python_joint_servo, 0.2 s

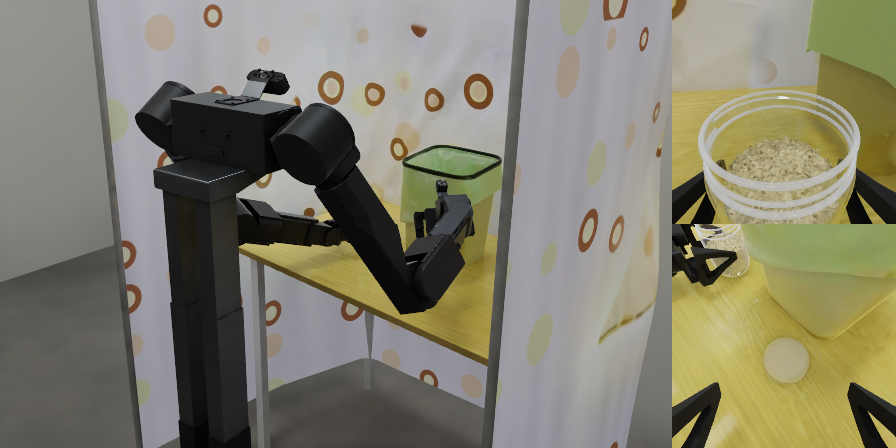R joints -25 22 9 -82 -35 37 60, 636 -188 149, 54 51 -67, 69 -73 0, 99. L joints 34 -5 -25 40 17 -5 15, 763 108 61, 95 -31 -9, -31 -95 0, 85. Torso joints 55. Base. Camera -974 -1075 838, 75 57 -34, 60 -80 0
right.servo_j([-0.437, 0.382, 0.150, -1.436, -0.615, 0.646, 1.055])
right.gripper.move(0.099)
left.servo_j([0.586, -0.083, -0.432, 0.691, 0.288, -0.094, 0.254])
left.gripper.move(0.085)
torso.move(0.055)
base.move(0.000, 0.000, 0.000)

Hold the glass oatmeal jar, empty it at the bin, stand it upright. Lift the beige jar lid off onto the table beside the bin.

right.gripper.move(0.100)
left.servo_j([0.584, -0.083, -0.432, 0.693, 0.288, -0.093, 0.250])
left.gripper.move(0.044)
